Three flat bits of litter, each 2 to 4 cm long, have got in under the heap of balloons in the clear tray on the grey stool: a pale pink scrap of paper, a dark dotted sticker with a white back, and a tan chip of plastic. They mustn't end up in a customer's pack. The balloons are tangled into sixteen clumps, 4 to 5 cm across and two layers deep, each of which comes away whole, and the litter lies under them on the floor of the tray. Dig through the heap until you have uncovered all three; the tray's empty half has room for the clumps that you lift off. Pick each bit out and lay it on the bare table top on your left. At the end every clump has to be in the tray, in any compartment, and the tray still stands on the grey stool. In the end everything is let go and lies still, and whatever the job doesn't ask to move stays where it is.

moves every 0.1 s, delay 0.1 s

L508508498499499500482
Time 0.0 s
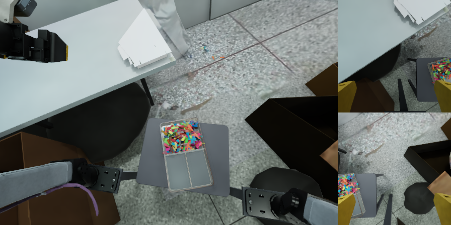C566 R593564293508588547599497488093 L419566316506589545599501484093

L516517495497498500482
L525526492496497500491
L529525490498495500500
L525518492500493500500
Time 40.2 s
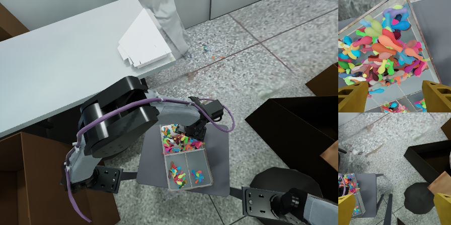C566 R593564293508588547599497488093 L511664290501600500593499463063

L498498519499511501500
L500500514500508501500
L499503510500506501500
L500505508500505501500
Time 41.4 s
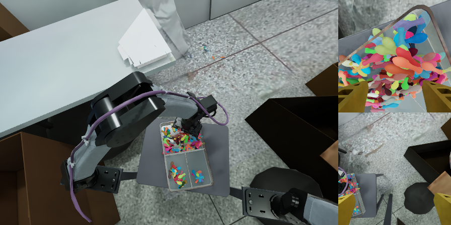C566 R593564293508588547599497488093 L508670294497600498590501456063

L508495510502502497500
L508495510502502497500
L506496509501502497500
L504497506
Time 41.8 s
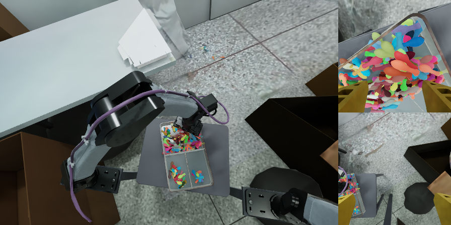C566 R593564293508588547599497488093 L510669296499600499590500455063

L502499503
hold
hold
hold
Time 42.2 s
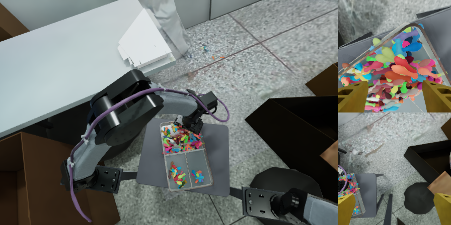C566 R593564293508588547599497488093 L510669297500600499589500455063

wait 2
L501502499
L502505500
L502507500
L501509499
L500508499
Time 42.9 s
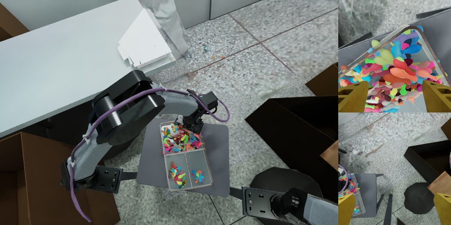C566 R593564293508588547599497488093 L510670297500600499589500454063

L500508499
L500508499
L500509499
L499509498
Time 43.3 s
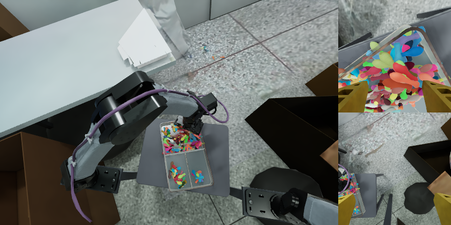C566 R593564293508588547599497488093 L511672297500600500589500454063

L498509498
L498507498
L497506497
L496505497500500501494
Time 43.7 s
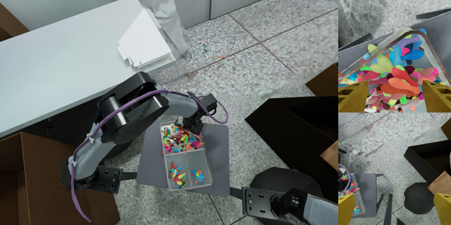C566 R593564293508588547599497488093 L511674298501600500589499454063

L496504496500500502494
L495504496499500502488
L495505495499500502488
L495504496499500502488
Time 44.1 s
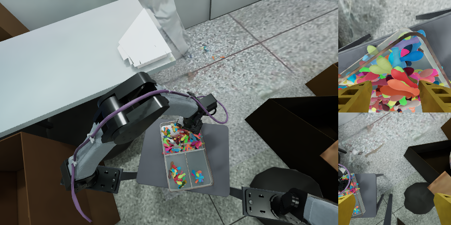C566 R593564293508588547599497488093 L511674298501600500589499454047

L496503496499500502488
L496502497499500501488
L496502497499500501488
L496502498499500501488
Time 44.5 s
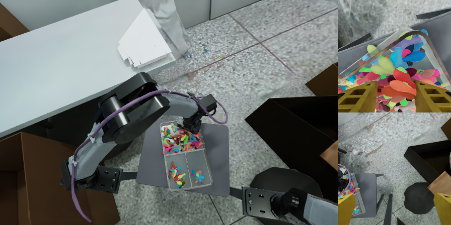C566 R593564293508588547599497488093 L511675297501600500589499454040

L497501498500500501494
L497501498500500501494
L496486498500500501494
L495470498499499501504
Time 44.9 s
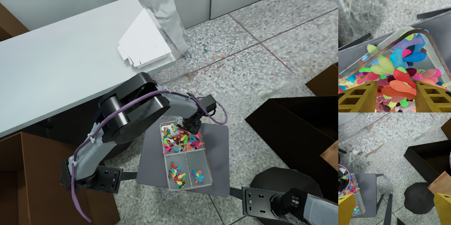C566 R593564293508588547599497488093 L510675297501600500589499454040

L496455494
L498440491
L506440482501503498500
L511446472502507497500
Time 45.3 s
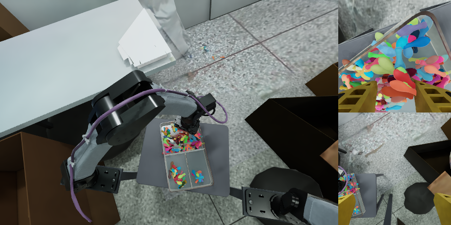C566 R593564293508588547599497488093 L508666295498600498589501454040

L511466460501513498500
L508483455501518499500
L505489468501514499500
L508486472501517496500
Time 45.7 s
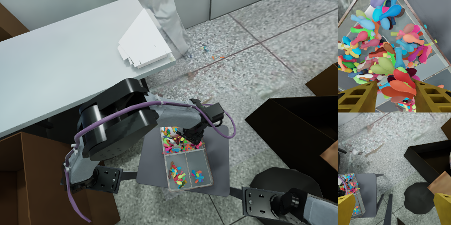C566 R593564293508588547599497488093 L508664280494600497581503441040

L517481473502520493500
L519479468502524492500
L522478463502527491500
L522478467502527491500
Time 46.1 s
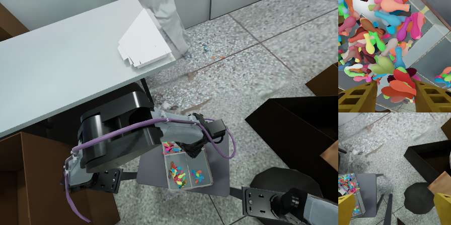C566 R593564293508588547599497488093 L508665269492600497567503425040

L521478473502527491500
L520480478501527491500
L519480478501527491500
L519484479501527491500
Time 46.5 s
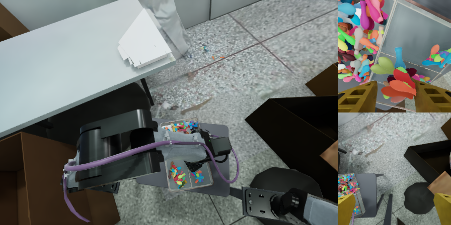C566 R593564293508588547599497488093 L509665259492600498545502411040

L519486480501527491500
L519497487501520491500
L518505493501512492500
L516511497501507493500
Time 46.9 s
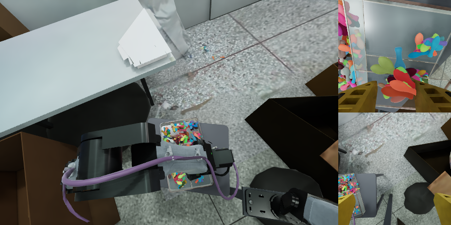C566 R593564293508588547599497488093 L511666254495600499526500404040

L513516497501504494500
L509514497501503496500
L509511497500502496500
L509510498500502496500
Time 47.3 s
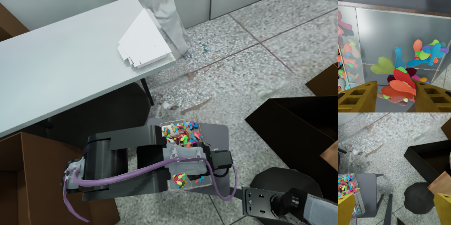C566 R593564293508588547599497488093 L512670254496600499525500403040

L508513498500502497500
L508515498501502497500
L508517498501502497500
L508518498501502497500
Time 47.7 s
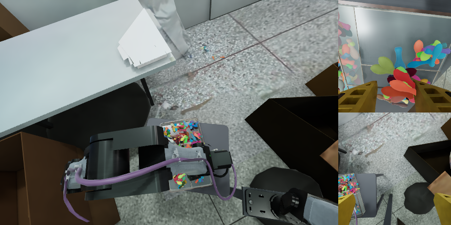C566 R593564293508588547599497488093 L512671254496600499525500403039

L508520498501502497500
L508518498501502497500
L507516499500502497500
L507513499500502497500
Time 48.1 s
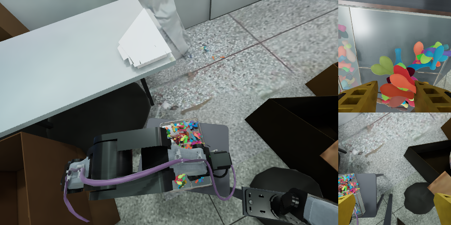C566 R593564293508588547599497488093 L512673253496600499524500403038

L507511499500502497504
L506510500
L505510500
L505510500
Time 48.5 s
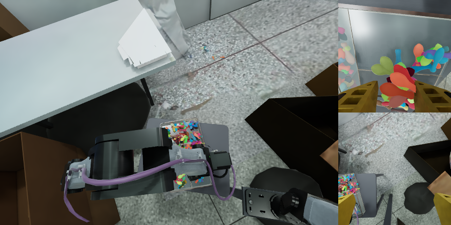C566 R593564293508588547599497488093 L512673253497600499524500403038

L505510500
L505510500
L505510500
L505510500
L505510500
L505510500
L505510500
L505510500501501498514
L505510500501501498511
L506507500501501498506
L505499499
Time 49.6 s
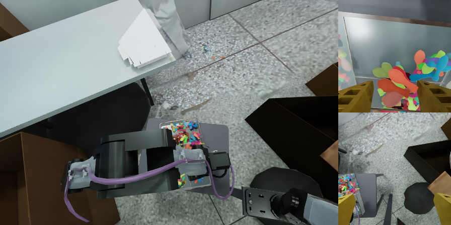C566 R593564293508588547599497488093 L513677253498600499524500403048

L504495499
L504495499
L504495499
L502477500
L501460500
L500446506
L501436511
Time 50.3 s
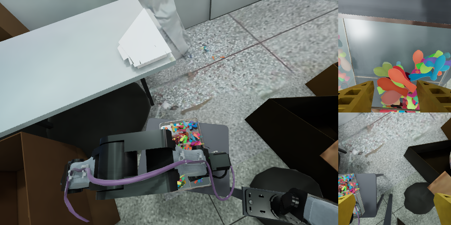C566 R593564293508588547599497488093 L513672253499600499523499403048

L497452526500495500500
L492471538500490502500
L492484539500489502500
L493491541500485501500
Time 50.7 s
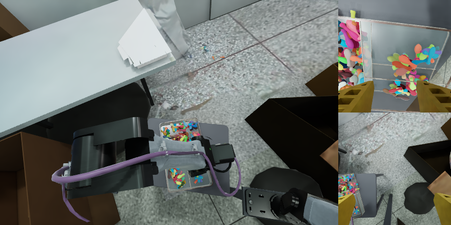C566 R593564293508588547599497488093 L512663261499600499529499404048

L496495540500483500500
L498496534500485499500
L498496533500480499518
L497497531500477500518
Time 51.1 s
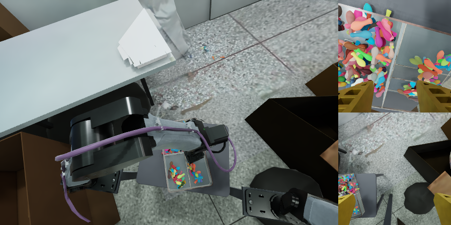C566 R593564293508588547599497488093 L510662271500600499541499409056

L498498531500473500510
L497499533500471500500
L494502532499469501500
L493503531499469502500
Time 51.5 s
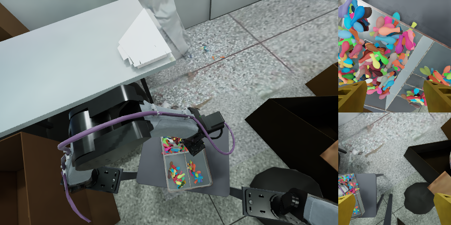C566 R593564293508588547599497488093 L510662280502600500561499421066

L494511527499474502500
L495516522499480502500
L494520517499485502500
L497516515500488501500
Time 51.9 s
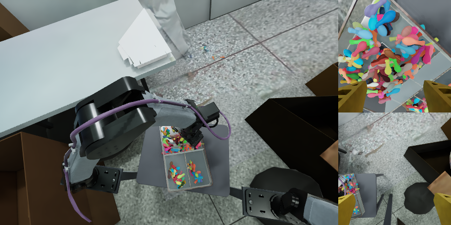C566 R593564293508588547599497488093 L507667286499600499574500433066

L503512513501491499500
L506510512501493498500
L506509511501494497500
L505510510501494498500
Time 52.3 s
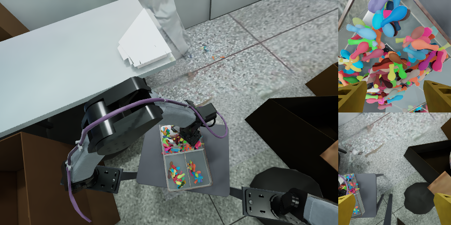C566 R593564293508588547599497488093 L507670287498600498576500436066

L504510509501494498500
L503511509501494499500
L502510509501495499500
L502507509501495499500
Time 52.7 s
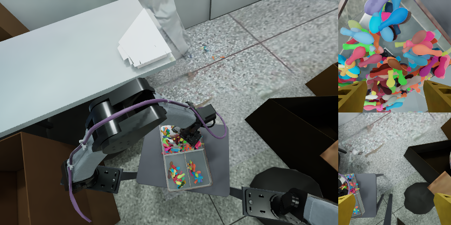C566 R593564293508588547599497488093 L507673287498600499577500436066

L503504509501495499500
L503502509501495499500
L502502509501495499500
L502501509501495499500
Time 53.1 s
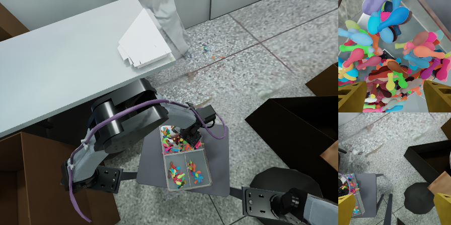C566 R593564293508588547599497488093 L507674287499600499577500436066

L502501509501495499500
L502501508500496499500
L501501505500497499500
L501500502
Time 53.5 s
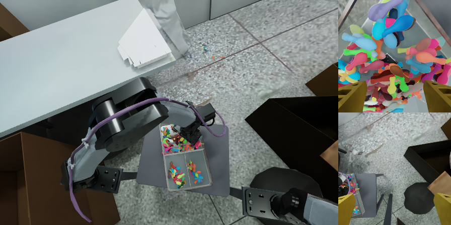C566 R593564293508588547599497488093 L508674290500600499579500439066

hold
hold
hold
L499500499
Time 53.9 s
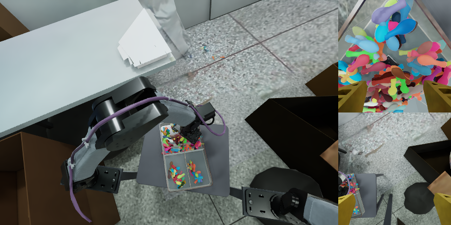C566 R593564293508588547599497488093 L508674290500600499580499440066

L499500498
L499500498
L499501498
L498501498
L498501499
L497502498
L497502498
L497502498
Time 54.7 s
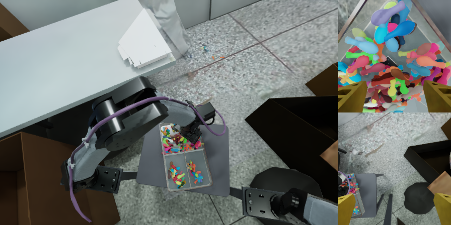C566 R593564293508588547599497488093 L508674290501600500580499440066

L497502499
L498503499
L499504499
L499506499
L499509499
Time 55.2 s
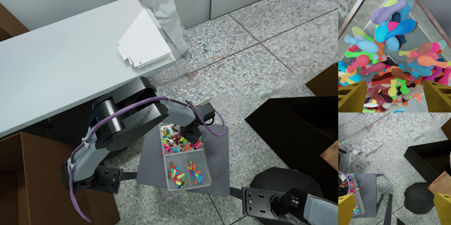C566 R593564293508588547599497488093 L508675290501600500580499440066

L498510499
L498510499
L498510499
L498510499
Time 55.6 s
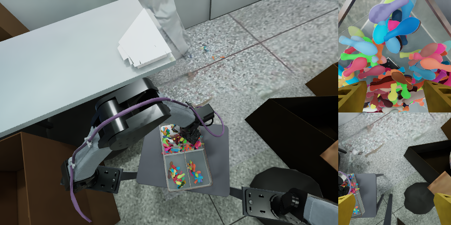C566 R593564293508588547599497488093 L508677290500600499580499440066

L498508499
L498507499
L499506499500501501494
L499506499500501501494
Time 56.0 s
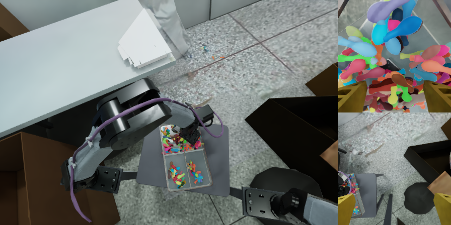C566 R593564293508588547599497488093 L507678289501600499580499440064

L499505499500501501488
L499505500500501501488
L499504500500500500488
L500502501501500500488
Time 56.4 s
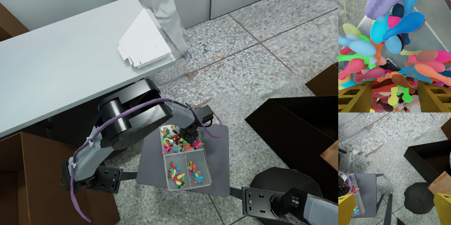C566 R593564293508588547599497488093 L507679289500600499580499440047

L501501501501501500488
L501500501501500500488
L501500502501500500494
L501500502501500500494
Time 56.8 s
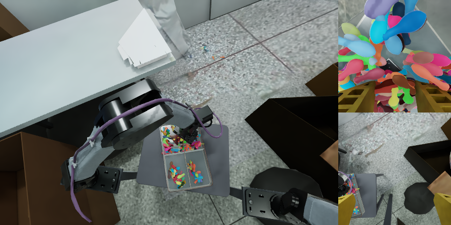C566 R593564293508588547599497488093 L507680289500600499580499440043

L499486501501500500494
L498472500501500500504
L498454500
L499437499
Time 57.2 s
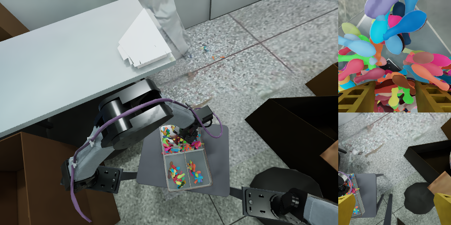C566 R593564293508588547599497488093 L506679289499600498580500440043

L505426494
L508425488
L511448474500494500500
L515469463499488501500
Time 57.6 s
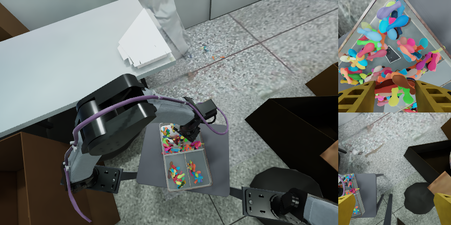C566 R593564293508588547599497488093 L509663287501600500580499439043

L512481467499487501500
L512485470499481500500
L512488474500476500500
L513488474500472500500
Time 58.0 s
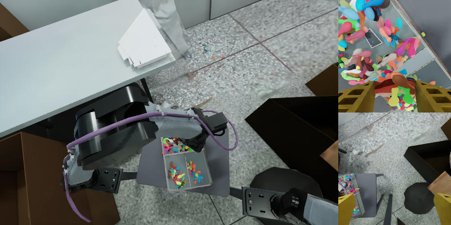C566 R593564293508588547599497488093 L512662277500600499586500450043

L514488473500471500500
L512491474500470500500
L509494476499470501500
L505505482499476501500
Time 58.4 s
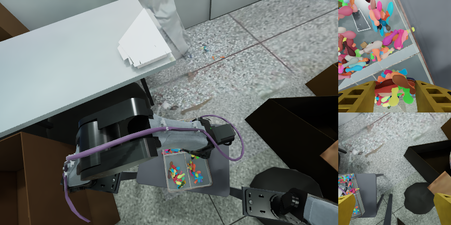C566 R593564293508588547599497488093 L516662269501600500596499472043

L504512487499483501500
L504515490500489501500
L506513492500492500500
L507509494500495499500
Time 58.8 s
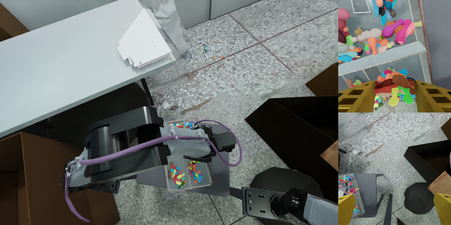C566 R593564293508588547599497488093 L516668266498600499599502484043

L508505497500496498500
L508502499500497498500
L507502499500498498500
L506502499
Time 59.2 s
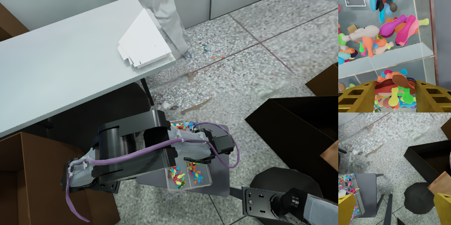C566 R593564293508588547599497488093 L516672265498600499599502486043

L506502498
L505501498
L505499498
L504497498
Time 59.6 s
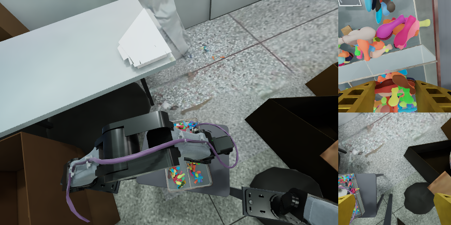C566 R593564293508588547599497488093 L517674265499600500599501486043

L504495498
L504494498
L503494498
L503494498
L503494498
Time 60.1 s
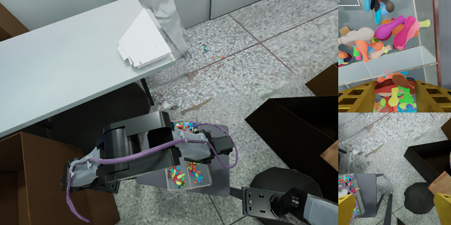C566 R593564293508588547599497488093 L517674265499600500599501486043

L503494498
L502495498
L500496498
L499496499
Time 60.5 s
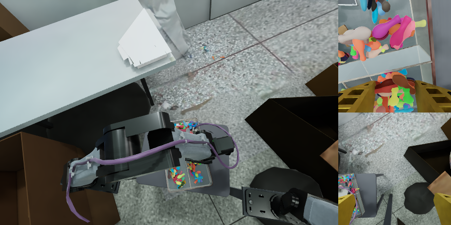C566 R593564293508588547599497488093 L518674265500600500599500487043

L499496500
L500497500
L500497500
L501497500
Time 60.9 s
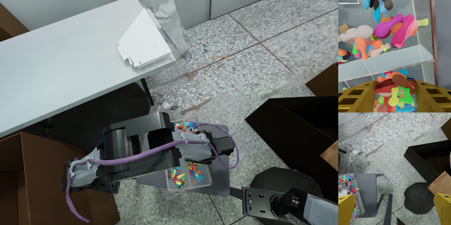C566 R593564293508588547599497488093 L517674265499600500599501487043

L501497500
L502497500
L502497500
L502497500
L502497500
L502498500
L502497500500500499514
L502498500500500499507
L502498500
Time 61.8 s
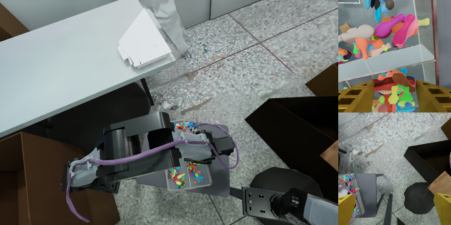C566 R593564293508588547599497488093 L517674265499600500599501487053

L501498500
hold
hold
hold
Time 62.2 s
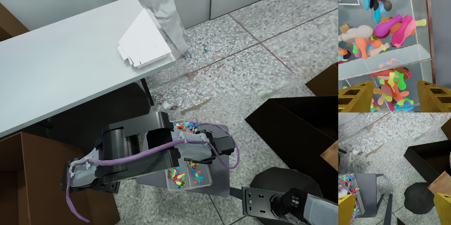C566 R593564293508588547599497488093 L518673265500600500599500487050

L497483502
L494465503
L487456512500501500500
L478458520500502501500
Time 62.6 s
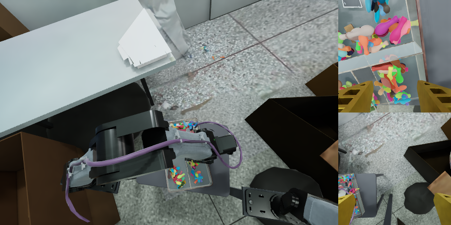C566 R593564293508588547599497488093 L520663265504600501599497487050

L465485528499509504500
L456510533499516507500
L459522527499518508500
L465520524499523505500
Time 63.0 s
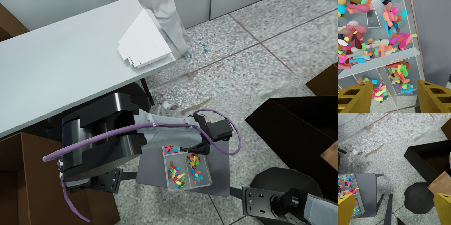C566 R593564293508588547599497488093 L510658275501600500598499481050

L472514524500528502500
L473512528500531500511
L475508531501532499511
L481513528501528498507
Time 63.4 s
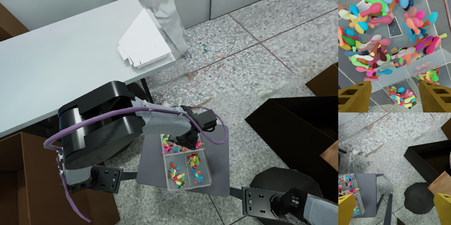C566 R593564293508588547599497488093 L501661281497600498591501459060

L486518522501523497500
L488523517501518498500
L490523512501513499500
L492526508501509500500
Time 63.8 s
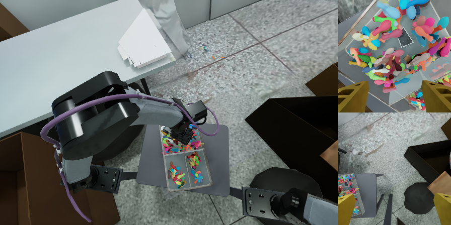C566 R593564293508588547599497488093 L498663287501600499583499444061

L492529504500506501500
L490531501499504502500
L488532500499503503500
L488531500499502504500
